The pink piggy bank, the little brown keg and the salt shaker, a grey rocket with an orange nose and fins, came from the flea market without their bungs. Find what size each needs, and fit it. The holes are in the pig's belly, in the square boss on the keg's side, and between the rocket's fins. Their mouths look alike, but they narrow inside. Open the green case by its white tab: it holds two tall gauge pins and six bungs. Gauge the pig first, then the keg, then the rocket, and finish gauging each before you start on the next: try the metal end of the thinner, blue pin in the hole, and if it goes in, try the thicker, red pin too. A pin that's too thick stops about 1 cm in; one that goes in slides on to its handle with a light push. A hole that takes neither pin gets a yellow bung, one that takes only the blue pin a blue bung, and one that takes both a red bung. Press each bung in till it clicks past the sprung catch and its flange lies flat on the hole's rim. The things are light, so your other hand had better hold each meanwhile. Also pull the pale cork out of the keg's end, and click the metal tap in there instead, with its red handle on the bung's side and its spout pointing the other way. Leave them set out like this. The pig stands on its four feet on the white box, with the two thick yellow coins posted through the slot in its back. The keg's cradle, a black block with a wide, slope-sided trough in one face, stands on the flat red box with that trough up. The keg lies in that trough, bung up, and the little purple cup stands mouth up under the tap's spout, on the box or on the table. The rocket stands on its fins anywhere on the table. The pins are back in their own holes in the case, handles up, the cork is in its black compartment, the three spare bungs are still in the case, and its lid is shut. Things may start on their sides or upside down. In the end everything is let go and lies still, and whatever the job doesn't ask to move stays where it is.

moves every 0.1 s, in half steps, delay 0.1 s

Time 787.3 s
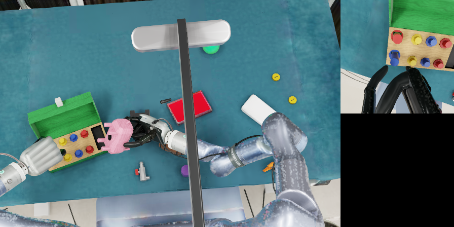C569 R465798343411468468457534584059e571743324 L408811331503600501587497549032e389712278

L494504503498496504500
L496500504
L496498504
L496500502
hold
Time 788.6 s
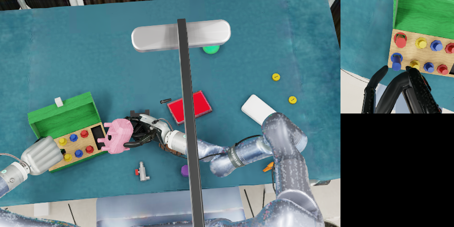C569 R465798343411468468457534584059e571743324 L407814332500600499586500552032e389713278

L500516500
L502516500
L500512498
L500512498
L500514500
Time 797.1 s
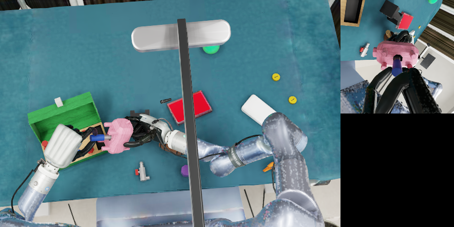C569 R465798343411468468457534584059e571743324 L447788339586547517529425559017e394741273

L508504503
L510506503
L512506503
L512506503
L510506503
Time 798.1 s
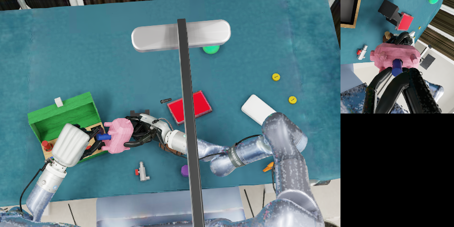C569 R465798343411468468458534584059e571743324 L451791340586547518529424559017e396744274

R498498498 L504504498
R498498496 L504502498
R498498498 L504502498
R498498498 L504502498
R498498496 L504504498
R498498496 L504504498
R498498498 L504504498
L492496495
R498498498 L481488492
L471482491
R502504502 L467480492
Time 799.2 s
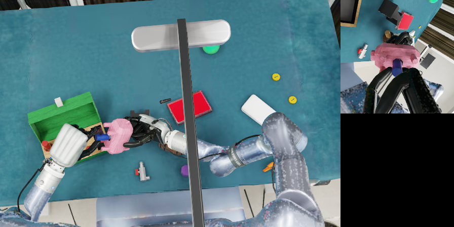C569 R465798343411468467457534584059e571743325 L449789339587547517529425559017e395742274

R502504502 L469480493
R502504502 L469482493
L463484490497500512490
L457488489493500525490
L455502489491502531490
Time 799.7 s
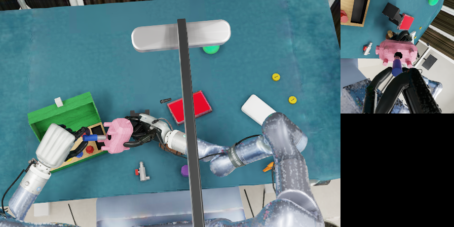C569 R465798343411468467457534584059e571743324 L441785337584552517533427560017e392734272

L457516489491502533490
L455530489490502535490
L455536487490502535490
L451538485490502535490
L449536485491502533490
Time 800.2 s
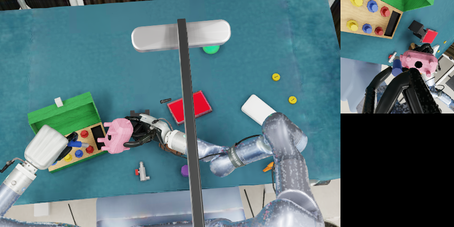C569 R465798343411468468457534584059e571743324 L429791334564576510554446564017e388720272

L443534486492502535490
L441532486492502535490
L441534490492500535490
L446534494493500531490
L466522498496500520490
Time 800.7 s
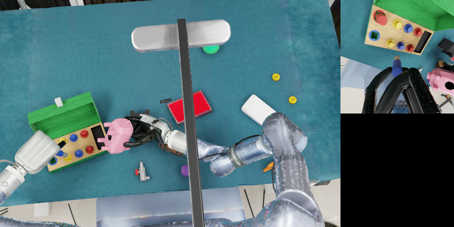C569 R465798343411468468457534584059e571743324 L415800331538593504568470567017e387713273

L474522501496500518490
L476526503496500520490
L477524504496500518490
L486514503497500512490
L488512503499500512490
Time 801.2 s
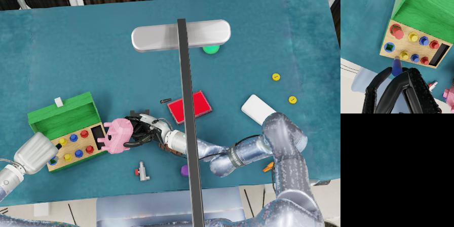C569 R465798343411468468457534584059e571743324 L409806331522597500572483567017e388711274

L490512503498498516490
L492512501496498516490
L492510503497500514490
L491506505499500510490
L496508504
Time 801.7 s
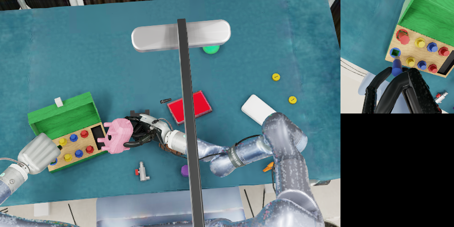C569 R465798343411468468457534584059e571743324 L407810331510599498574494567017e388709275

L498510502
L498508500
L498502502
hold
hold
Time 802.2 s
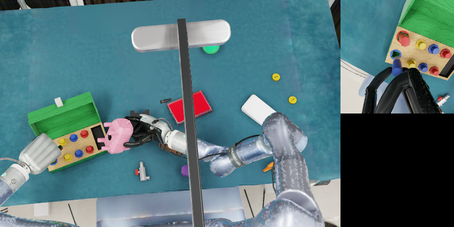C569 R465798343411468468457534584059e571743324 L407811332509600498574495567017e388709275

hold
L496500502501498506490
L496500502503498514490
L496504500501498508490
L496508498
L496510498
L500508500
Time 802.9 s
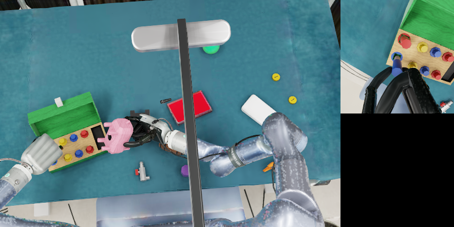C569 R465798343411468468457534584059e571743324 L407812332503600499574498568017e388709275

L498508500
L498510500
L500512500
L500514500
L498508500
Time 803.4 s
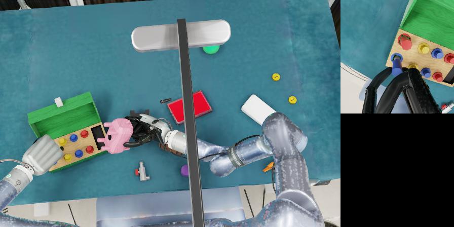C569 R465798343411468468457534584059e571743324 L407815332503600499574498568017e388712275

L498508500
L498512500
L500512500
L500512500
L498512500
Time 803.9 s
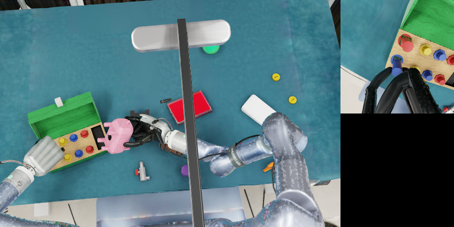C569 R465798343411468468457534584059e571743324 L407818332503600499574498568017e388714275

L498512498
L498506500
hold
hold
hold
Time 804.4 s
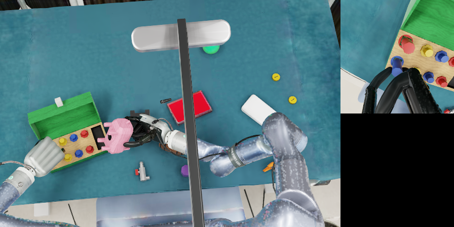C569 R465798343411468468457534584059e571743324 L407819332504600500574498568017e388716275

L500500500500500500521
L500500500500500500521
L500496500500500500510
L500490500500500500505
L498480500
L496474502
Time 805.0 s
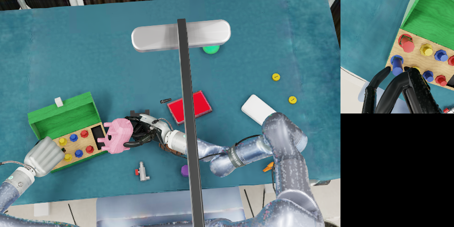C569 R465798343411468468457534584059e571743324 L407818332504600499573498568025e388715275

L496470502
L498470500
L493478511502512504500
L487484525503522506500
L484492541503516506500
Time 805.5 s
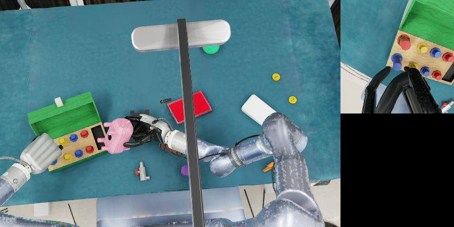C569 R465798343411468468457534584059e571743324 L405812333503600500577498564025e388710276

L487500545502508504500
L493502525
L496504520500492500500
L498506522496480498500
L498514518498486500500
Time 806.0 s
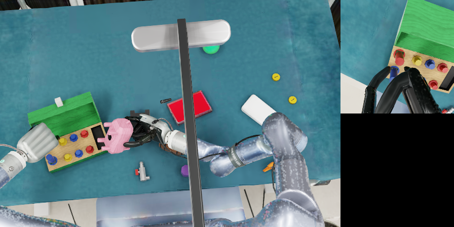C569 R465798343411468468457534584060e571743324 L403812341500600500577500564025e390711280

L497518508
L500518498
L500514498
L498514500
L500514500
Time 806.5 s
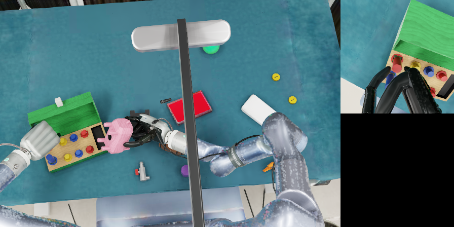C569 R465798343411468468457534584060e571743324 L402816343500600500575500566025e390714281

L500510498
L500510500
L500512500
L500508498
L500502498500498498471
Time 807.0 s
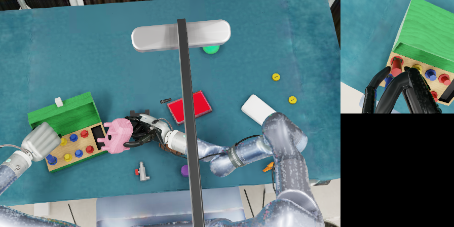C569 R465798343411468468457534584060e571743324 L403819343500600500575500566025e390717281

L500500500500500498471
L500500500500500500486
L500500498500500500486
L500500498500500500487
hold
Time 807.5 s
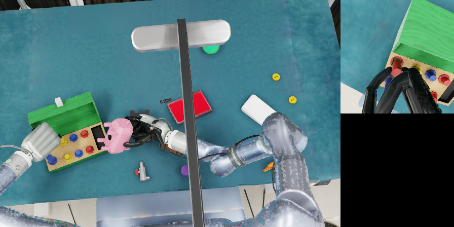C569 R465798343411468468457534584060e571743324 L402819343501600500574500567018e390717281

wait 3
L500484500
L500470500
L498462502
L498462504
L502470504505496486490
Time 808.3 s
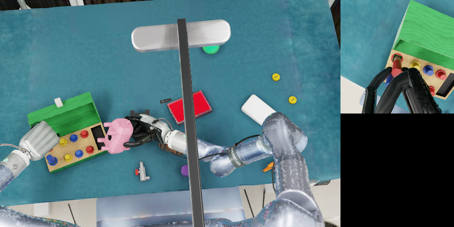C569 R465798343411468468457534584060e571743324 L403814343501600500574500567018e390713280

L506480503509490473490
L515480495511490469490
L525470495513492467490
L534460485513494467490
L543454476513494467490
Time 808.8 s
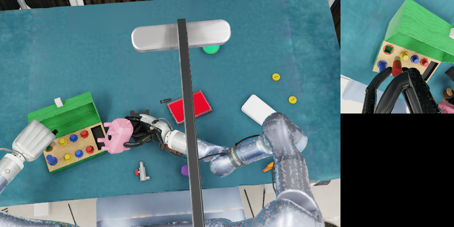C569 R465798343411468468457534584060e571743324 L406807342524597509567476571018e388716276

L557446470511496467490
L566442465512496465490
L569442471511498467490
L573444475509500467490
L571452491508502467490
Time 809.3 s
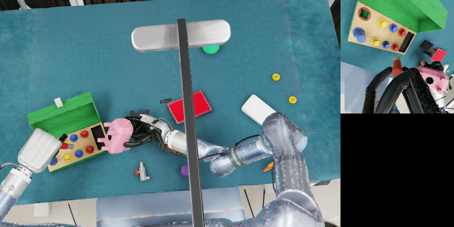C569 R465798343411468468457534584060e571743324 L422793334552584519553451569018e387718269

L560464502507502471490
L540478504504502480490
L535484508504504480490
L535486514504504478490
L533486513504502480490
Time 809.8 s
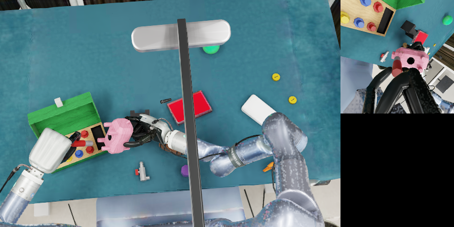C569 R465798343411468468457534584060e571743324 L435786334569569521542438566018e388722268

L519490508503502488490
L515494510503502488490
L515494512504502484490
L515494510504502484490
L513496509503502486490
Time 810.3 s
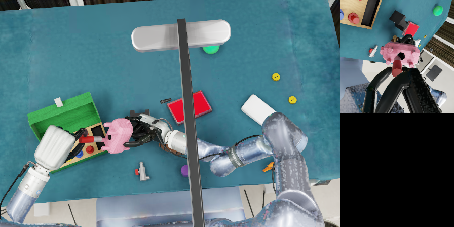C569 R465798343411468468457534584060e571743324 L440784336579558521535431563018e389728270

L509498507501500492490
L509500507
L510504505
L512506505
L508504505
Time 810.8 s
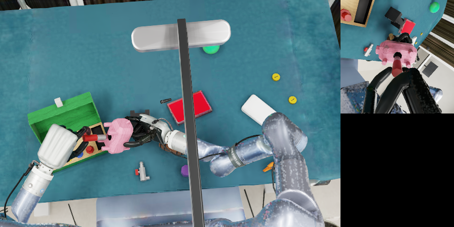C569 R465798343411468468457534584060e571743324 L443784337581555521532429563018e390731270

L502500504
hold
hold
L498500504501502490490
L497502506504504480490
L503504506503504488490
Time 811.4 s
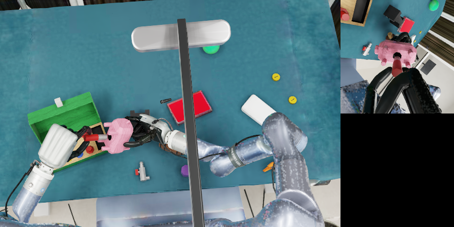C569 R465798343411468468457534584060e571743324 L443785338584550520529427562018e391734271

L508504505
L510506503
L514508503
L512506503
L510504503
